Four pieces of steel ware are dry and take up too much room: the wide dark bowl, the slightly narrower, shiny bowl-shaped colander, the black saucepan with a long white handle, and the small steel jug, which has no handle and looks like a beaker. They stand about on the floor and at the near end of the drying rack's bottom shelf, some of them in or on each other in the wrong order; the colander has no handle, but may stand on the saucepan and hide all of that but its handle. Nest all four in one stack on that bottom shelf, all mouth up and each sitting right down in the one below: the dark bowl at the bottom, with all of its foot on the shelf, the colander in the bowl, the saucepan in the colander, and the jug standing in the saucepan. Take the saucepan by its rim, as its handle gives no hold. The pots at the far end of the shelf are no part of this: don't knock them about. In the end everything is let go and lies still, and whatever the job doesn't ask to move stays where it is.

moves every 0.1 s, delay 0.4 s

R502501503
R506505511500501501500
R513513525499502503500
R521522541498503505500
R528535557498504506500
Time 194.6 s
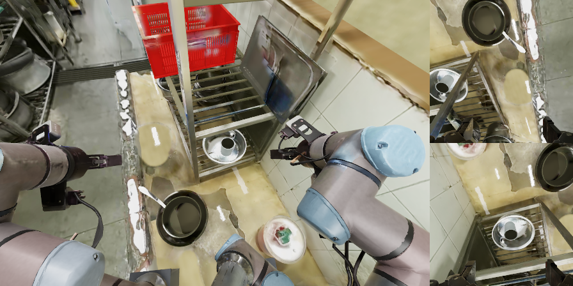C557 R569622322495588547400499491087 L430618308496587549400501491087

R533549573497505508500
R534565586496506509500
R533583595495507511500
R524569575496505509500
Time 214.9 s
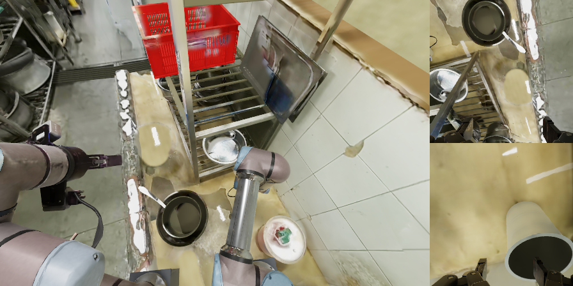C557 R598820375550587504495499600061 L430618308496587549400501491087

R490489506503500503500
R465464519507501511500
R430431531512502521500
R398401535515503530500
R411415527513502526500
R404409519512503527500
R419424510509502523500
R440444505506502516500
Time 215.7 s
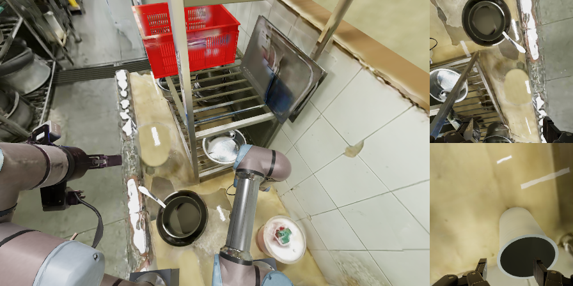C557 R588809380540591509496492600061 L430618308496587549400501491087

R461464502504501511500
R479480500502501506500
R489490500501500503500
R495495500
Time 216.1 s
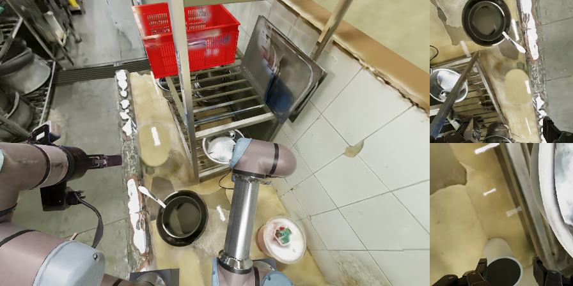C557 R566789384520596517501482598061 L430618308496587549400501491087

R498498500
hold
hold
hold
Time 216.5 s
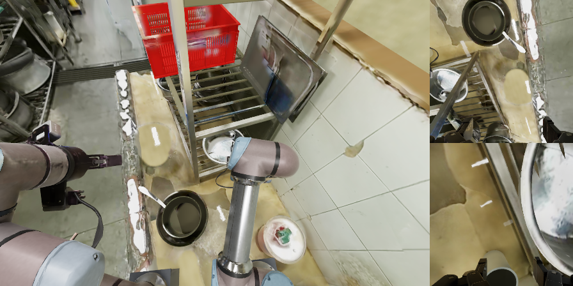C557 R561784384516597519503481598061 L430618308496587549400501491087

R477500510500497504500
R434500527501491512500
R411499535501488516500
R421500530501489515500
R443501519501492511500
R467501510500496506500
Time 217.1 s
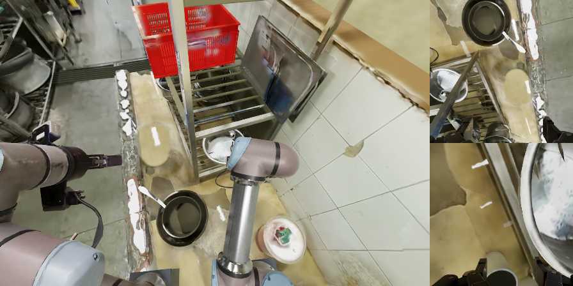C557 R559784385514597519502481598061 L430618308496587549400501491087

R483502504500498503500
R492502502
R496502500
R498502500
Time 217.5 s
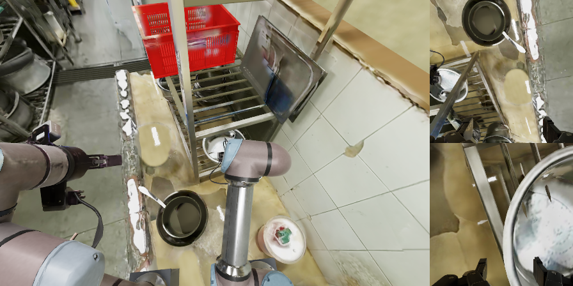C557 R541783392501598521496479598061 L430618308496587549400501491087

R499502499
R499502499
R499502499
R499502499
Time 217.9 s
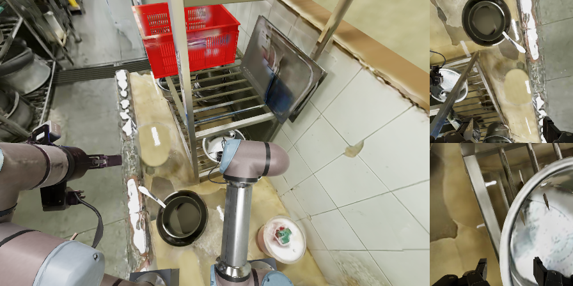C557 R538783393499598521495479598061 L430618308496587549400501491087

R500502499
R500502500
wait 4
R499506502
R499512503
R498517505
R499515505
R499517506
R499518506
R499520506
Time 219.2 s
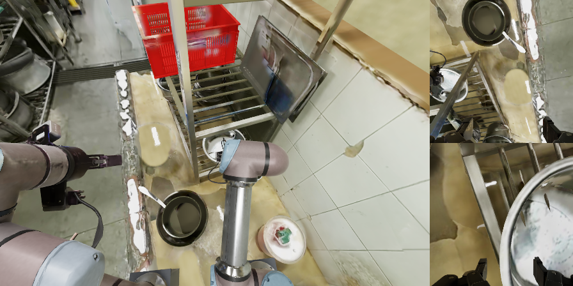C557 R538785393499598520495480598061 L430618308496587549400501491087

R500517505
R500518504
R500518504
R500518504
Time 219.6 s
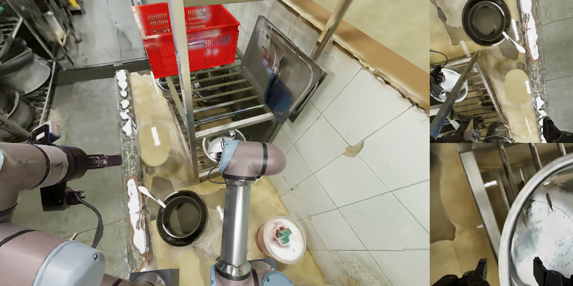C557 R538790395499598520495480598061 L430618308496587549400501491087

R500517504
R500513503500500500460
R500508502500500500460
R500504502500500500460
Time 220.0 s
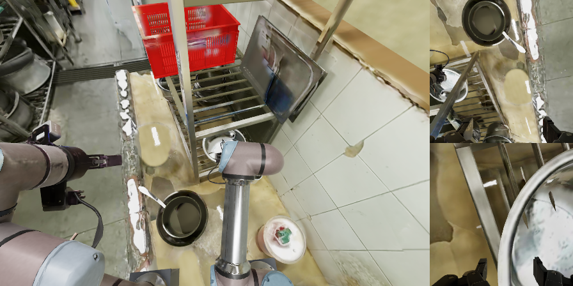C557 R538794395499598520495480598061 L430618308496587549400501491087

R500502501
R500501501500500500460
R500500500500500500466
R500500500500500500478
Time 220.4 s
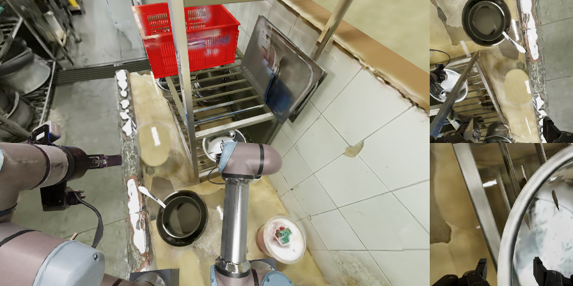C557 R538797396499598520495480598055 L430618308496587549400501491087

R500500500500500500478
R500500500500500500487
R500500499500500500491
R500500499500500500491
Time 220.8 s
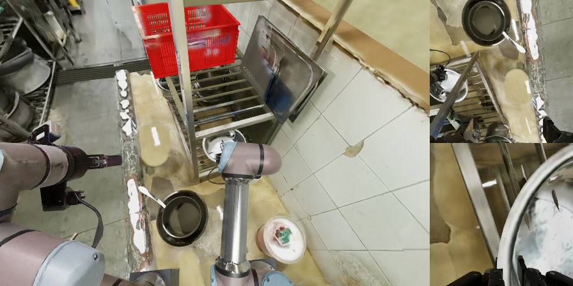C557 R538797396499598520495480598017 L430618308496587549400501491087

R500500499500500500491
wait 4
R500498500506500500491
R500496501511500500491
R500490501511500500491
R500485501509500500492
R500482501506500500493
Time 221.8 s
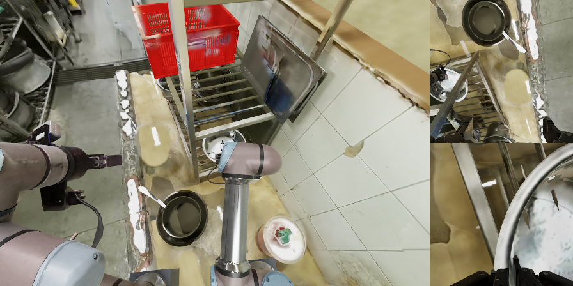C557 R538797396499598521495479598009 L430618308496587549400501491087

R500477503504500500495
R501473505503500500495
R501472505502500500495
R501478505
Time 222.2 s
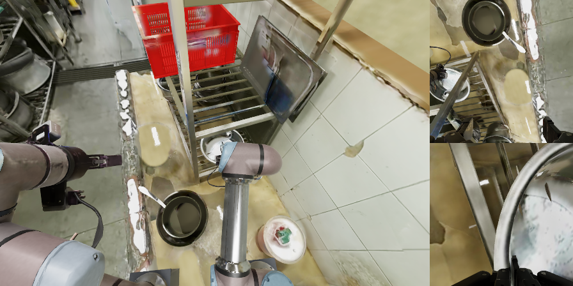C557 R537796395499596528495472596005 L430618308496587549400501491087

R501484504
R501489504
R501492504
R501494504
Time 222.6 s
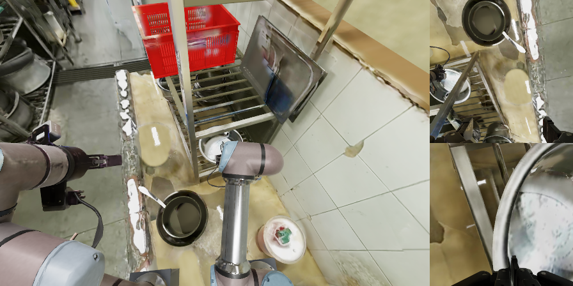C557 R537791396499596529495471595005 L430618308496587549400501491087

R501495504
R501496504
R500497503
R500498502
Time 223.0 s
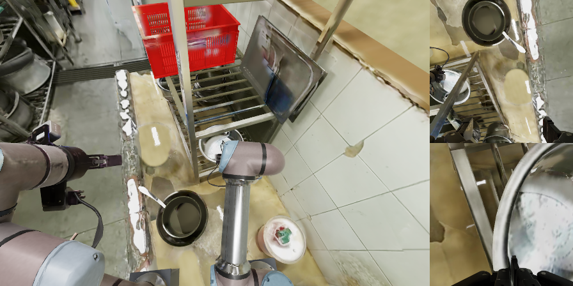C557 R537789396499596529495471595005 L430618308496587549400501491087

hold
hold
hold
hold
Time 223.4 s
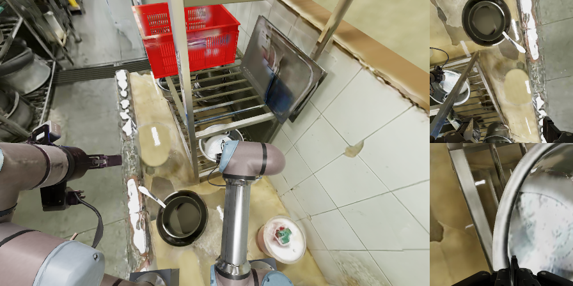C557 R538788396499595530495470595005 L430618308496587549400501491087

hold
R500501496500501500495
R500502484500506500495
R500503467500512500495
R501503445500520500495
R502500426501527500495
R503495409502533499495
R505489396503537499495
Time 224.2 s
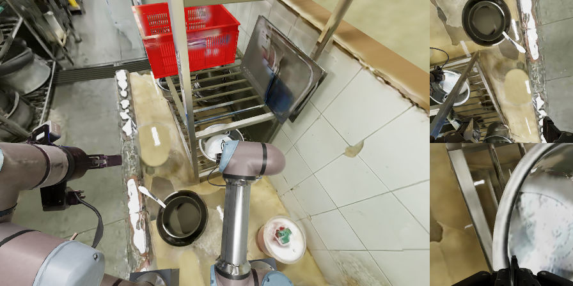C557 R538788396499595530497470595005 L430618308496587549400501491087

R507482389504540499495
R510475387506540499495
R511470391507539499495
R512467401507535500495
